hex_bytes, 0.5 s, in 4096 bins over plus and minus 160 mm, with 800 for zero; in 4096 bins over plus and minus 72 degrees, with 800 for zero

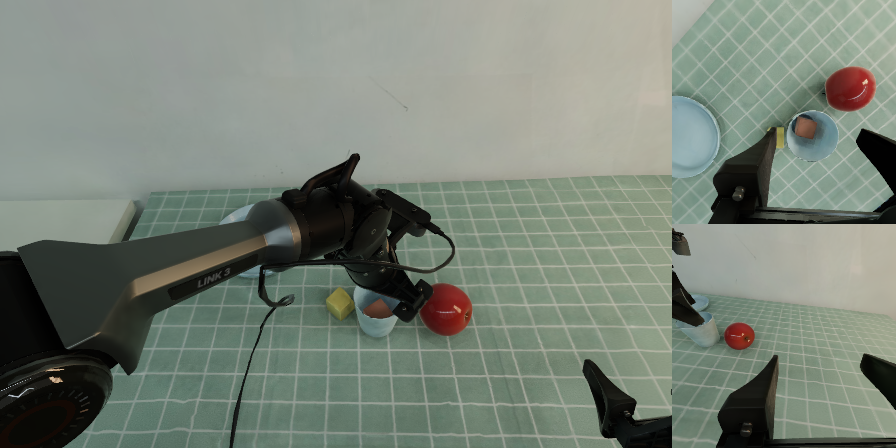R 320 425 159, -3 38 92, 99 -10 8, 100. L 48 461 294, 24 94 23, 70 0 -71, 99. Camera 570, -3 75 67, 100 4 0

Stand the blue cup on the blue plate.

80080080080080080000079E8098BB800800800000
